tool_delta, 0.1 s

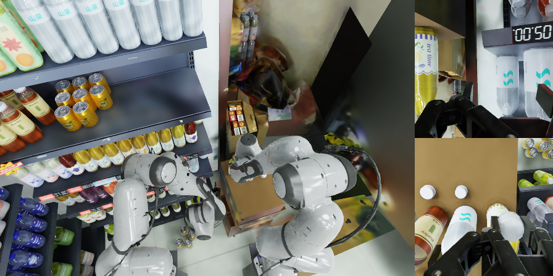R 152 1172 552, 0 100 6, -98 1 -19, 33. L -32 1261 510, 4 35 94, -100 -4 6, 82. Camera 740, -2 84 55, 100 3 0

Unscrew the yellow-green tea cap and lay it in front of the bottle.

R505500552500499501467 L489518486502499496501
